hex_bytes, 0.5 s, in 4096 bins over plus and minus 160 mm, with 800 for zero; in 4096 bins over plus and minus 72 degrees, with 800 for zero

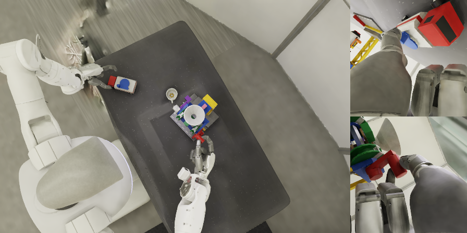R 101 1007 65, -34 -36 87, -52 -69 -49, 16, tips -45 -86 192, -43 -107 192, -23 -77 97, -4 -81 91, 15 -88 82. L -345 1239 398, 54 83 -16, 27 1 96, 85, tips -56 51 200, -56 151 198, -21 75 100, -1 76 94, 18 83 84. Camera 1322, 0 99 16, 100 0 0

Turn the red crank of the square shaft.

8A87FD79F800800800E888008008008008008008008008008008008008008008008008008008008008001D4800800800800800800800800800800800800800800800
